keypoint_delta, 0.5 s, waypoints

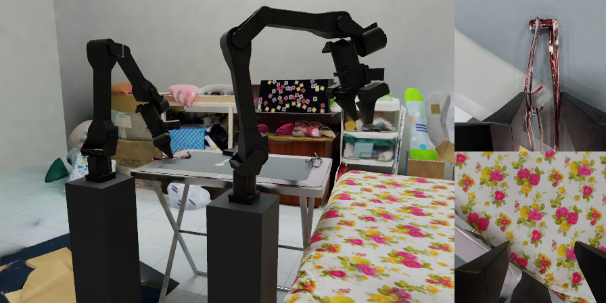R 346 102 927, 36 93 10, 27 0 -96, 57. L -211 278 1306, 41 91 6, 19 -2 -98, 30. Camera 294, 0 20 98, 100 0 0

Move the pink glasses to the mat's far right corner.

R500500500498500505501501496 L500499500498501512503501489
